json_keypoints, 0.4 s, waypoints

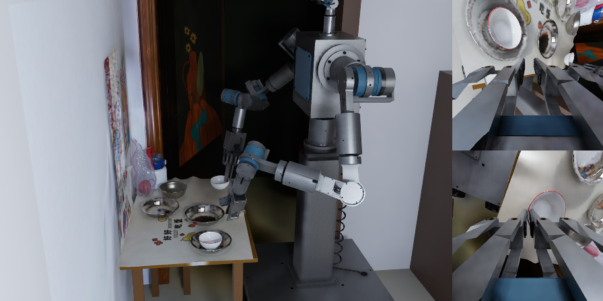R 349 -203 84, 19 9 -98, 89 41 21, 4. L 390 223 125, 6 -66 -75, 7 -74 66, 18. Camera 569 1776 941, -10 -93 -34, -99 11 0
{"right": {"points": [326.2, -213.5, 201.8, 338.2, -207.7, 81.9, 359.7, -197.7, 87.0]}, "left": {"points": [382.7, 302.5, 214.6, 391.4, 209.1, 137.4, 388.7, 237.2, 112.4]}}

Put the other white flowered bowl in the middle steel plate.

{"right": {"points": [380.6, -81.2, 205.6, 395.0, -74.0, 86.3, 412.8, -65.8, 90.6]}, "left": {"points": [382.7, 302.4, 214.6, 391.6, 208.5, 137.9, 388.7, 237.6, 111.9]}}
